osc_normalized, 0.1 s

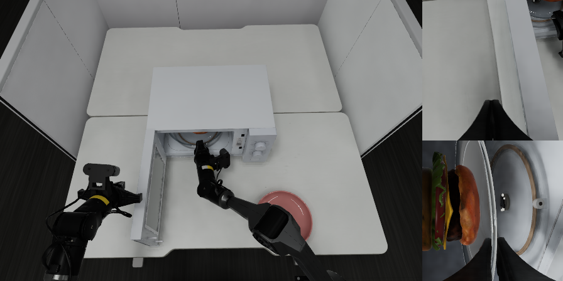R 508 66 106, 94 17 -30, -30 -5 -95, 4. L 290 281 290, 61 -7 -79, -10 -99 1, 0. Camera 58 17 995, 46 1 -89, -2 -100 -2

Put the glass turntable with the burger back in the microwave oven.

[0.000, 0.000, -0.061, -0.006, 0.013, -0.005, 1.00, 0.000, 0.000, 0.000, 0.000, 0.000, 0.000, 1.00]
